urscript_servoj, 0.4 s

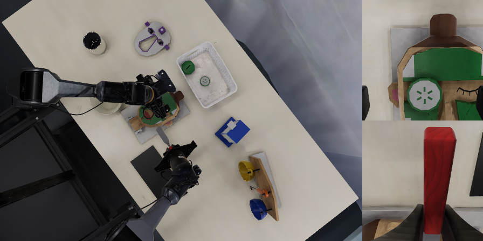R joints 12 102 -55 31 48 83, 289 -158 80, 1 37 -93, -100 6 2, 14. L joints -35 117 -94 6 60 -37, 366 22 123, 25 -2 -97, -9 -100 0, 89. Camera 348 -131 1175, 3 3 -100, 80 -60 0
servoj([0.2132, 1.7883, -0.9532, 0.5481, 0.8455, 1.4442]) # right
rq_move(220) # right
servoj([-0.6120, 2.0483, -1.6358, 0.1013, 1.0398, -0.6393]) # left
rq_move(28) # left

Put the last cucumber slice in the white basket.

rq_move(255) # right
servoj([-0.6300, 2.0193, -1.5949, 0.0952, 1.0624, -0.6813]) # left
rq_move(26) # left
